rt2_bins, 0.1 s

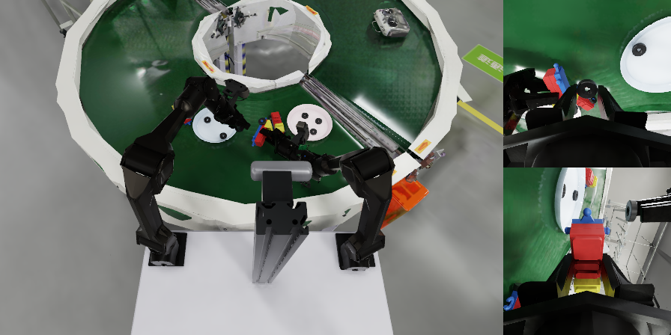R 382 -7 106, 66 72 -20, -1 28 96, 31. L 377 81 153, 18 -35 -92, 61 77 -17, 27. Camera -191 30 936, 47 0 -88, 3 -100 1

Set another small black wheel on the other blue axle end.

0 128 128 128 128 128 128 210 127 125 128 128 129 128 209
